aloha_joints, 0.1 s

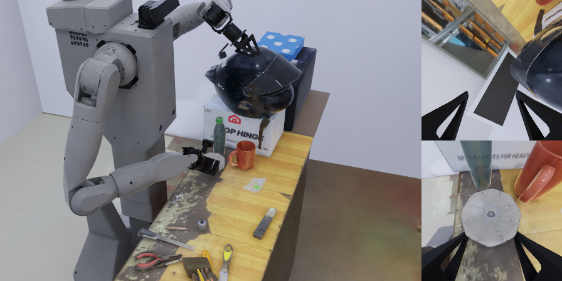R joints 7 -29 47 117 13 -40 40, 269 99 38, 10 70 -71, 99 -14 -1, 87. L joints 77 77 -55 -149 -30 18 86, 415 223 535, 78 1 -62, -40 78 -49, 89. Camera 855 -1446 1308, -29 77 -56, 94 35 0
[1.351, 1.351, -0.960, -2.608, -0.526, 0.310, 1.505, 0.99, 0.118, -0.499, 0.819, 2.048, 0.234, -0.691, 0.690, 0.96]

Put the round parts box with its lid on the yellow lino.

[1.351, 1.351, -0.960, -2.608, -0.526, 0.310, 1.505, 0.98, 0.097, -0.537, 0.784, 2.039, 0.211, -0.663, 0.719, 0.84]
